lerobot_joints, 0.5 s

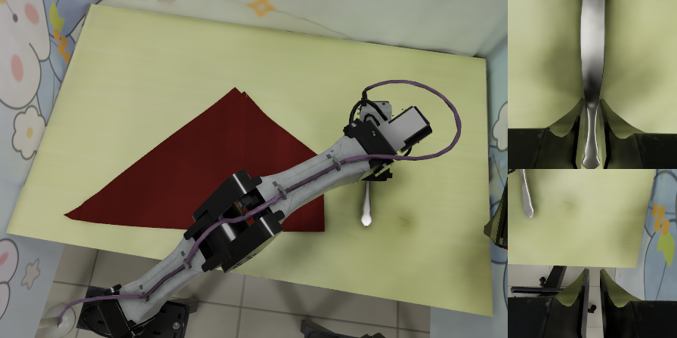R joints -33 82 86 -74 -13 -33, 247 -354 221, 40 2 -92, 5 -100 0, 12. L joints -48 145 127 -49 -7 -52, 374 -203 24, 36 -21 -91, 5 -97 24, 15. Camera 88 -3 802, 30 6 -95, 18 -98 0
{"right_j1.pos": -32.7, "right_j2.pos": 82.3, "right_j3.pos": 85.9, "right_j4.pos": -73.9, "right_j5.pos": -13.4, "right_j6.pos": -33.2, "right_grip.pos": 13, "left_j1.pos": -47.9, "left_j2.pos": 144.6, "left_j3.pos": 126.7, "left_j4.pos": -48.6, "left_j5.pos": -7.3, "left_j6.pos": -51.6, "left_grip.pos": 17}

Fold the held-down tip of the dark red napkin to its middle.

{"right_j1.pos": -32.7, "right_j2.pos": 82.3, "right_j3.pos": 85.9, "right_j4.pos": -73.9, "right_j5.pos": -13.4, "right_j6.pos": -33.2, "right_grip.pos": 13, "left_j1.pos": -49.0, "left_j2.pos": 149.0, "left_j3.pos": 134.7, "left_j4.pos": -48.0, "left_j5.pos": -8.8, "left_j6.pos": -54.0, "left_grip.pos": 0}
